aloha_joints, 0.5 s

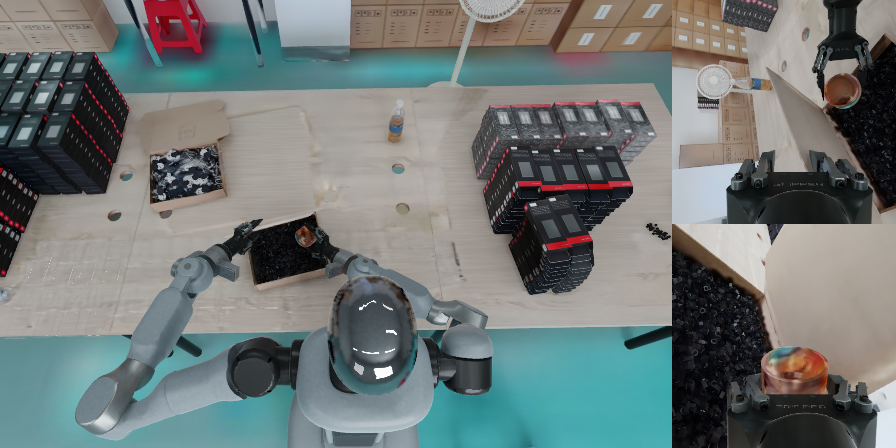R joints -40 73 -35 86 -30 -16 -5, 534 171 115, 67 68 -31, 53 -14 84, 72. L joints 127 -21 -75 -121 15 -11 21, 474 300 296, 75 -48 -46, -43 17 -89, 43. Camera -149 49 1437, 48 0 -88, -1 -100 -1
[2.213, -0.363, -1.307, -2.112, 0.265, -0.195, 0.366, 0.42, -0.707, 1.266, -0.613, 1.506, -0.520, -0.272, -0.092, 0.71]

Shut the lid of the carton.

[2.301, -0.520, -1.123, -2.200, 0.513, -0.094, 0.161, 0.41, -0.837, 1.093, -0.456, 1.616, -0.192, -0.084, -0.165, 0.57]
